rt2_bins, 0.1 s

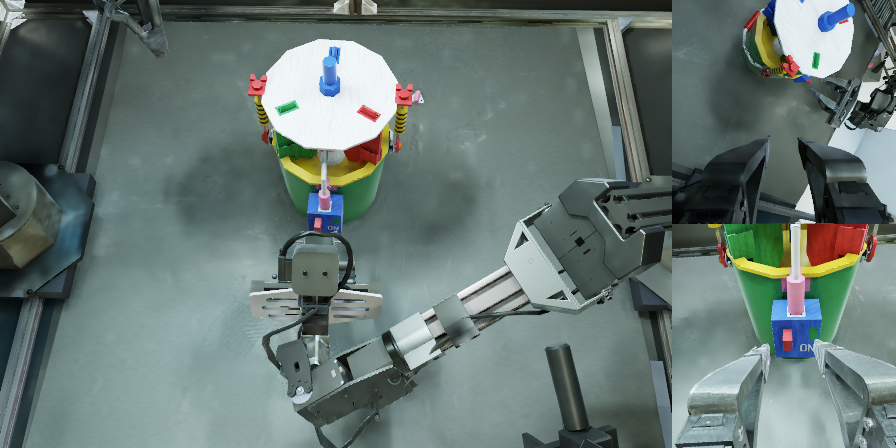R -40 39 106, 96 2 -26, 1 -100 -1, 34. L 101 215 303, -28 -45 -85, -71 -49 50, 26. Camera -374 3 836, 44 2 -90, 3 -100 -1

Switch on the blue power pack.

0 130 127 127 128 128 128 117 128 129 129 130 135 131 147
